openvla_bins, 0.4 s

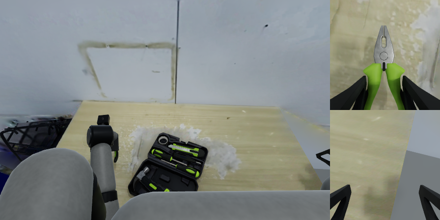R 605 161 594, -8 16 98, 98 -14 10, 89. L -235 149 703, -5 28 96, 99 -10 8, 47. Base. Camera 699, -2 -69 -72

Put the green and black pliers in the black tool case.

128 128 128 128 128 128 252 154 139 118 128 168 169 5 128 128 128
